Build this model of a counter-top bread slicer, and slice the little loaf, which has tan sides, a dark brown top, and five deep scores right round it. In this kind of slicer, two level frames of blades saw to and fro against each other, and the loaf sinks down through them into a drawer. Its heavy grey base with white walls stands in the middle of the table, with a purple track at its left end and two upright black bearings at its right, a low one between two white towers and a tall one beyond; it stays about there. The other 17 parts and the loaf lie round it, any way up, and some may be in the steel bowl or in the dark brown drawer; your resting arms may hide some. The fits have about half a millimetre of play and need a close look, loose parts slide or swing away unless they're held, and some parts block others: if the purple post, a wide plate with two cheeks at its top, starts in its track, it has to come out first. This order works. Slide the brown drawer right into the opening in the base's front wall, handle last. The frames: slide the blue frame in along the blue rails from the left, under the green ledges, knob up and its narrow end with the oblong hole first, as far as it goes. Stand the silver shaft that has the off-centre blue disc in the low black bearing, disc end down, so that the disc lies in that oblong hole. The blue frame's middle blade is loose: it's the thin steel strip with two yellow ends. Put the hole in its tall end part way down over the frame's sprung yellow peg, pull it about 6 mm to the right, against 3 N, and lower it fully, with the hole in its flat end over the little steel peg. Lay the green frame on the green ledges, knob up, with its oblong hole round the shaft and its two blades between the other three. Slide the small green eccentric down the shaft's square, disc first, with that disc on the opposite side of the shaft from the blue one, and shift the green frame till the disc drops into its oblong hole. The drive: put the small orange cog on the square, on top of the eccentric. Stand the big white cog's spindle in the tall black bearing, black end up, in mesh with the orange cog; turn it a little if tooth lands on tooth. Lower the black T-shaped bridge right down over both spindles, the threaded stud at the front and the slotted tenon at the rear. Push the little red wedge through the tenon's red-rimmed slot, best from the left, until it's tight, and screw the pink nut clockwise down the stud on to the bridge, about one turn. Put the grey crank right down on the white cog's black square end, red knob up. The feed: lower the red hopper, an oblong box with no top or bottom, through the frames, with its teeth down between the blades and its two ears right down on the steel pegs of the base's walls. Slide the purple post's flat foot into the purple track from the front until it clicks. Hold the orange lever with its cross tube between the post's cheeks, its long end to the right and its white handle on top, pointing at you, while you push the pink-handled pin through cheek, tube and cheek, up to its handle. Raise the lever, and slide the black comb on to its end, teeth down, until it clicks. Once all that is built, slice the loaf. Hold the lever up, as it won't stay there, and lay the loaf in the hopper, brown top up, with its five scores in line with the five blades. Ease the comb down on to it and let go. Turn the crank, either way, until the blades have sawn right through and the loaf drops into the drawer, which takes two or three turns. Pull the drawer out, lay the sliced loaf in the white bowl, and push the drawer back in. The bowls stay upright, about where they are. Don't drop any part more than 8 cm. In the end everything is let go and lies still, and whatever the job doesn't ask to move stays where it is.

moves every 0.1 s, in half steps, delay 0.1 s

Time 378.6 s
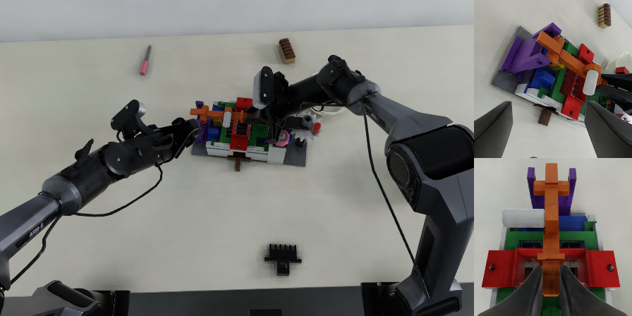C567 R506680356429569509513500599014 L474670338539572557577440522060

R486500507
R486502507
R486502507
R490502506
R497502505
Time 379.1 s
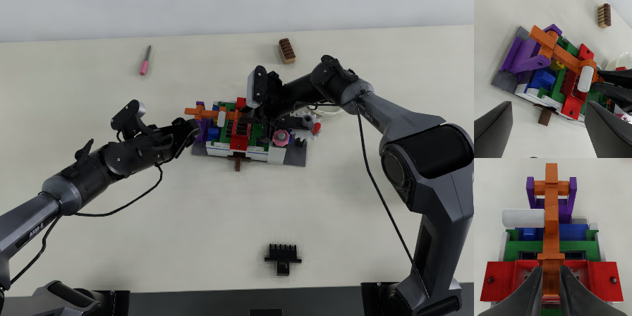C567 R502680357428569509513501599014 L474670338539572557577440522060

R499502504
R501502504
R501502504
R501502504
R501502504
R501500504
R501500504
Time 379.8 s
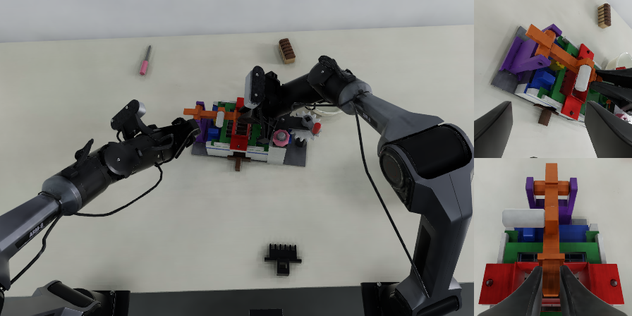C567 R502681357429570510513500599014 L474670338539572557577440522060

hold
hold
L474518543499504514494
L450536587500508529494
L433552620500514539491
L427562625497516542494
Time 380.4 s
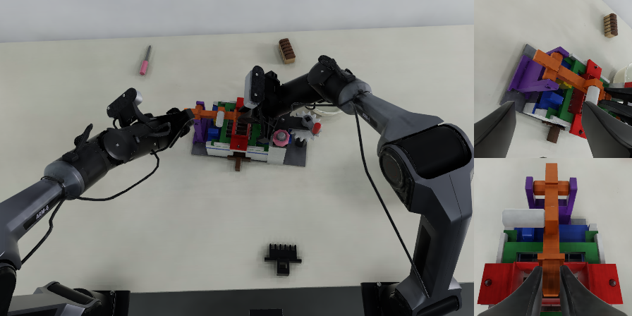C567 R502681357429570510513500599014 L469671347534574558582447520054

L426566623497518542491
L426566621497520540493
L424566621498520538486
L424566621498520538489
L424564621500520537495
